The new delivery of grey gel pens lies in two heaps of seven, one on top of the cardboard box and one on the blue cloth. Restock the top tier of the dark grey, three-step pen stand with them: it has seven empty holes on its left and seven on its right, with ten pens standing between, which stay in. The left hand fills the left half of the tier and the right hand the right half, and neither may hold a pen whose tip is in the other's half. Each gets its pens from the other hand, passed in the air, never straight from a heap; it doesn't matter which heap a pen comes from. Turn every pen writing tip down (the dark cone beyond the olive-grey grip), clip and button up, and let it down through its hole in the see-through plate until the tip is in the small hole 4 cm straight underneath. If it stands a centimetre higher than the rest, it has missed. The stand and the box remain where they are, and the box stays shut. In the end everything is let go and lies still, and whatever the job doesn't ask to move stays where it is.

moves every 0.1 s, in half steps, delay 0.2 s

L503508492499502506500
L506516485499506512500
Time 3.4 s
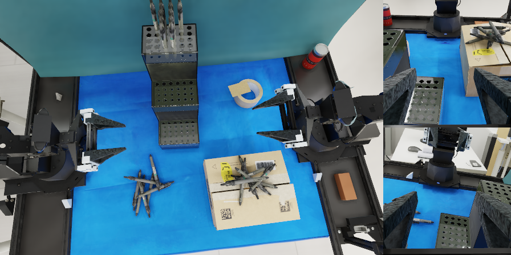C573 R538617288402489485487484598056 L457627282599504512512498401055

L510526469497512524494
L513534461498516532494
L512534453500518534492
L510532451502520536494
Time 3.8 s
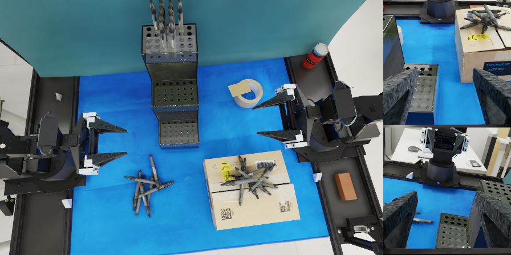C573 R538617288402489485487484598056 L457631279599512509509498400053

L504530450502518536492
L498530451502518536495
L491530453504518537493
L487526452504520535495
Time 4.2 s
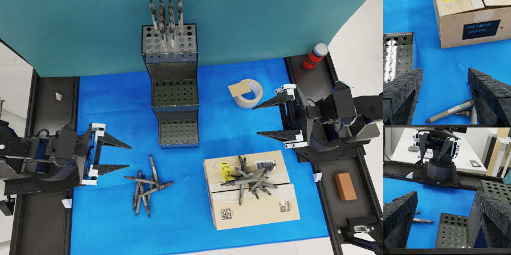C573 R538617288402489485487484598056 L458641270592539496496499400042

L483522456504518535493
L483518460504516531495
L489506471504512521500
L489502477504510517495
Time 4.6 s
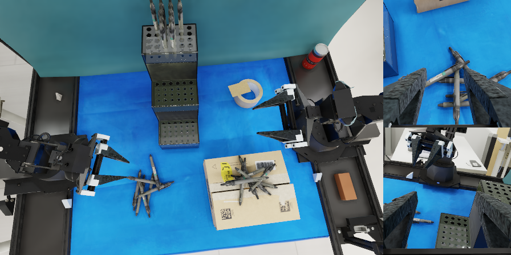C573 R538617288402489485487484598056 L454648262580559488485500401034

L490500481502508514495
L490498481502508514500
L492496483501508512500
L494496485501508508500
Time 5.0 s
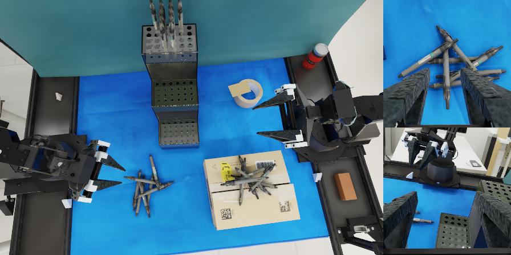C573 R538617288402489485487484598056 L451651258571569485479501402029

L495496487501506508500
L496494485501506508500
L496494485503506508500
L499490490502504504500
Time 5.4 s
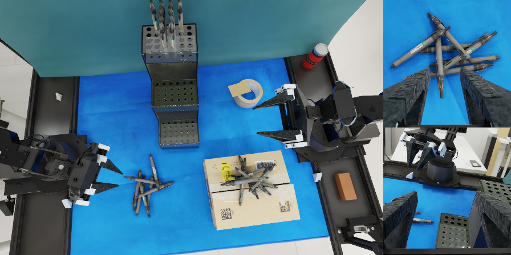C573 R538617288402489485487484598056 L448652256564575483475500403028

L503488494
L506486497
L508486497
L508488499
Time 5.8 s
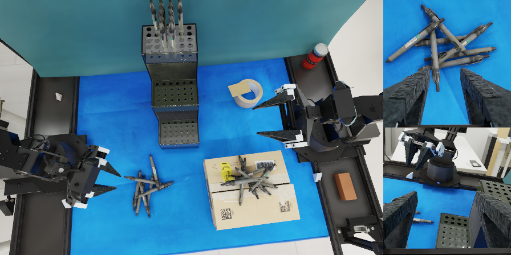C573 R538617288402489485487484598056 L447653255561578483472500404028

L508484499
L506490497
L504494498
hold
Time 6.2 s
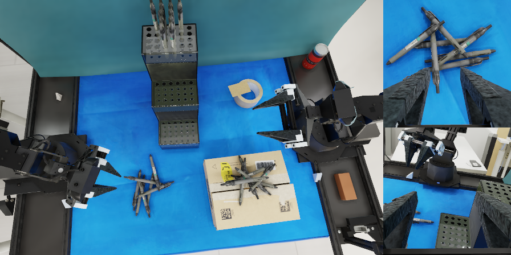C573 R538617288402489485487484598056 L448652255561577483472500404028

hold
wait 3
L503508508508502499500
L508516517514502498500
L514528532527504497500
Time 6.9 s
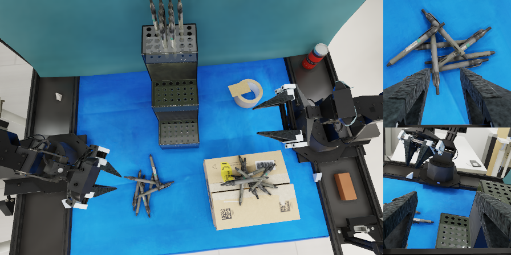C573 R538617288402489485487484598056 L448652254562577482473500404028

L517540542536508498500
L517548544542512499500
L515548544542514499500
L514548538542518499500
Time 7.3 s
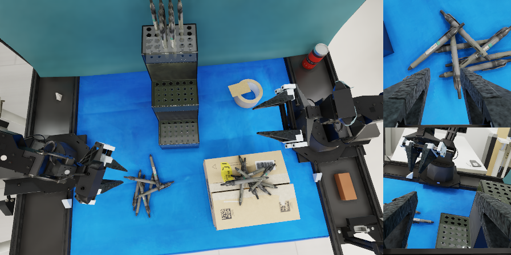C573 R538617288402489485487484598056 L452655260563577493470517406028

L512546534540520499500
L509544527538524500500
L505544523538526502500
L504544519536528502500
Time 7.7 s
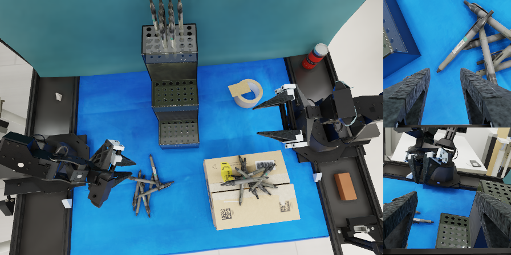C573 R538617288402489485487484598056 L456662265565576505461539417028

L502544514534530504500
L497546506532534506500
L494544503527532507500
L491534505519522506500
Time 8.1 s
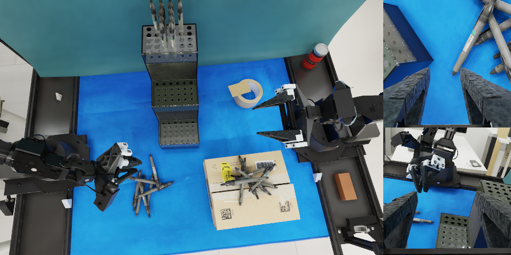C573 R538617288402489485487484598056 L458668267566575509447555435028

L487530505513516506500
L487530507511514505500
L485530506511514505500
L485526506511512505500
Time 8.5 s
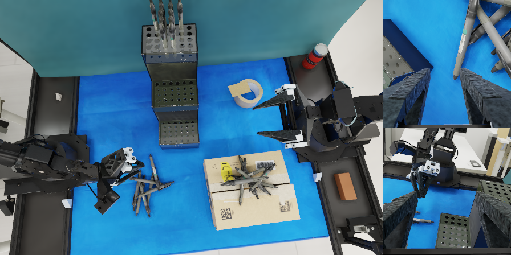C573 R538617288402489485487484598056 L459673266566575508437560450028

L485522508509510505500
L485522504507510507500
L483522506507508507500
L483522508507508505500
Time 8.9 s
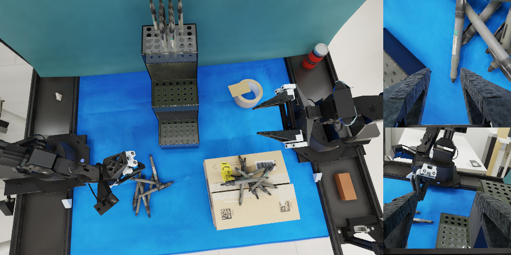C573 R538617288402489485487484598056 L458676266565576506432561460028

L485516508505504505500
L487512511
L486508513
L489508511
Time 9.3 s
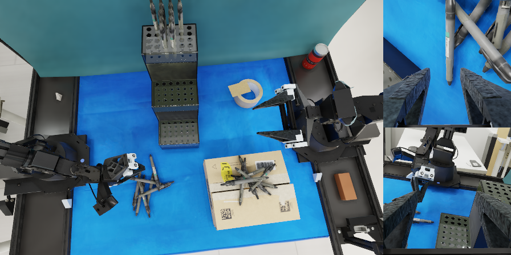C573 R538617288402489485487484598056 L458678265564577505429561465028

L489506511
L489506511
L491504509
L493502505
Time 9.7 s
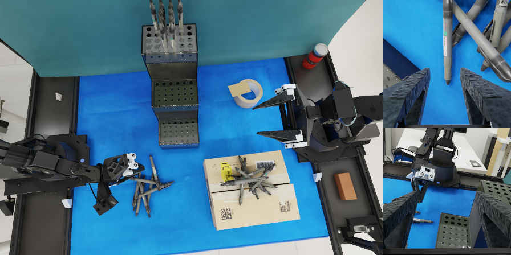C573 R538617288402489485487484598056 L457678265563577505429561465028

L496500504
hold
hold
hold
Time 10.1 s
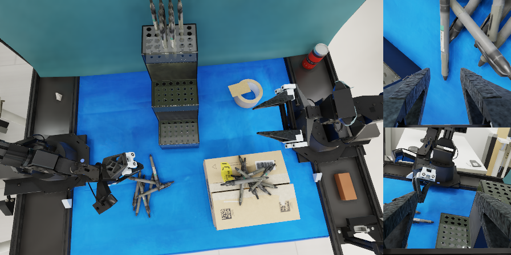C573 R538617288402489485487484598056 L456679266563578506429560464028

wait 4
L500502502
L502500500
L502498500502500500500
hold
hold
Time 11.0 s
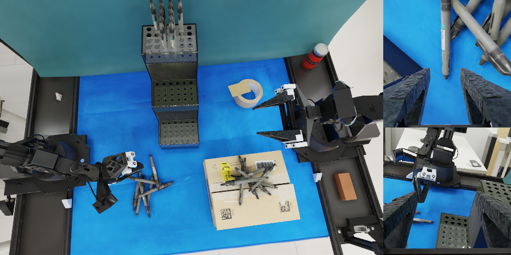C573 R538617288402489485487484598056 L456679267563578506429561464028

L504498496
hold
hold
L502498496
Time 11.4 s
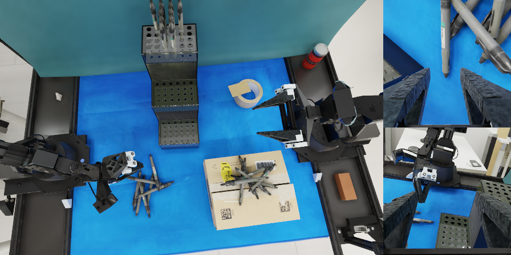C573 R538617288402489485487484598056 L456679267562578507429560465028

L502498496
hold
L504498500
hold
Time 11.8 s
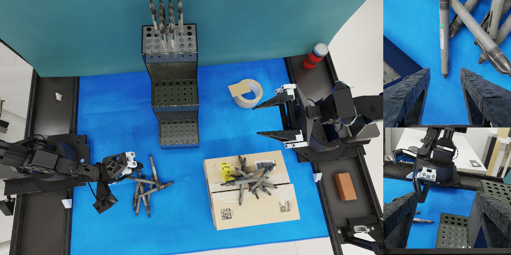C573 R538617288402489485487484598056 L456679267562578507428560465028

hold
hold
hold
L500498500
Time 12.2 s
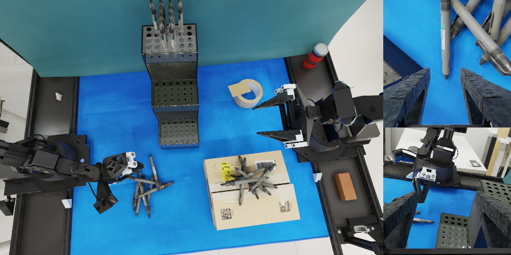C573 R538617288402489485487484598056 L456679267562578507428561465028

hold
L500496500498500498500
hold
hold
hold
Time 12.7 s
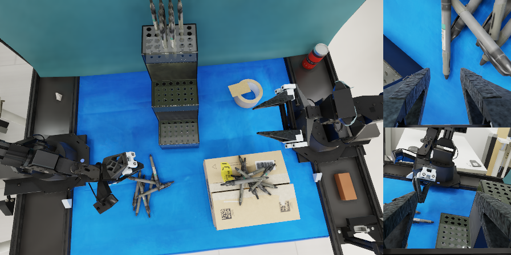C573 R538617288402489485487484598056 L457679267563578507429561465028

hold
hold
hold
L496504502
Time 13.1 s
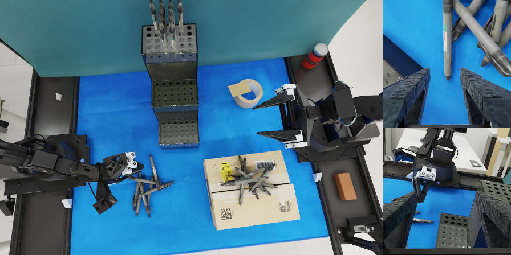C573 R538617288402489485487484598056 L457678266563577506429561465028

L496502502
L496504502
hold
hold
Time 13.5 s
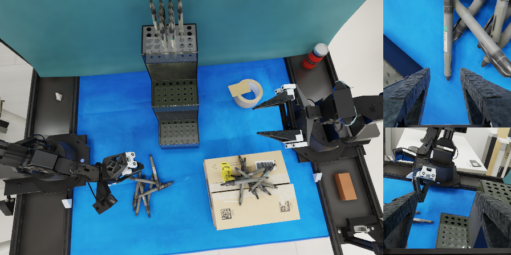C573 R538617288402489485487484598056 L457678266563577506429561464028

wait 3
L502506504
L505510509
L503512508
L503512510
L503514508
L505512509
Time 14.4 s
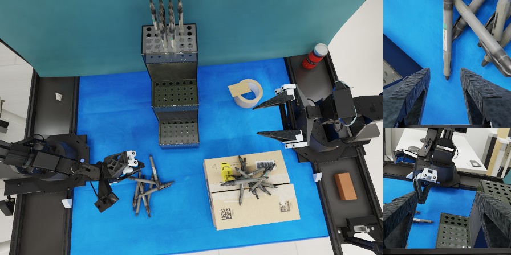C573 R538617288402489485487484598056 L457679267563577506430561464028

L505512509
L503512508
L503512508
L503512510
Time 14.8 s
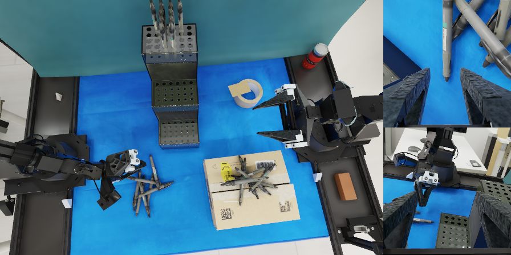C573 R538617288402489485487484598056 L458681269563577506430561463028

L505514511
L503514510
L503512508
L503512508
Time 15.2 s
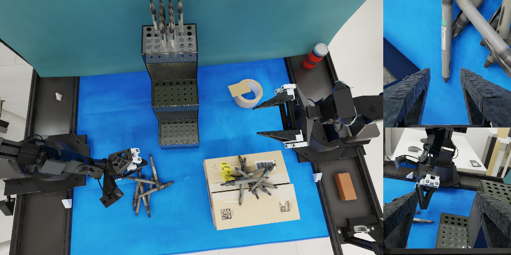C573 R538617288402489485487484598056 L459683270563577506430560463028

L505510511
L505512513
L505512513
L505510511
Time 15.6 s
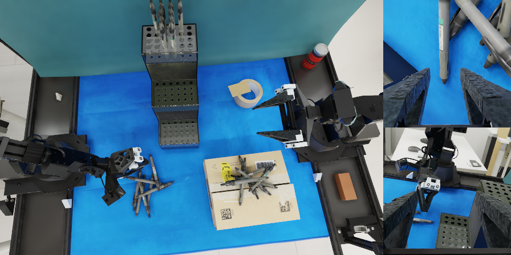C573 R538617288402489485487484598056 L459686271563578506429560463028

L505510509
L507510511504500500500
L507508511
L511506509
